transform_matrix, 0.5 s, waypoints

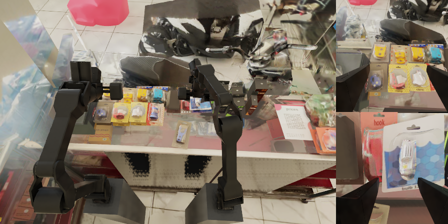R 455 -139 73, 14 -1 -99, 0 -100 1, 55. L 349 256 274, 74 1 -68, 2 -100 1, 86. Camera -124 -20 852, 54 2 -84, 5 -100 1
right matrix: 0.991 0.003 0.137 0.455 0.004 -1.000 -0.006 -0.139 0.137 0.007 -0.991 0.073; gripper: 0.055
left matrix: 0.676 0.016 0.737 0.349 0.016 -1.000 0.007 0.256 0.737 0.007 -0.676 0.274; gripper: 0.086

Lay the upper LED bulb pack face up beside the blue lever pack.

right matrix: 0.992 0.041 0.122 0.489 0.041 -0.999 0.006 -0.153 0.122 -0.001 -0.993 0.074; gripper: 0.056
left matrix: 0.675 0.017 0.738 0.349 0.017 -1.000 0.007 0.256 0.738 0.008 -0.675 0.274
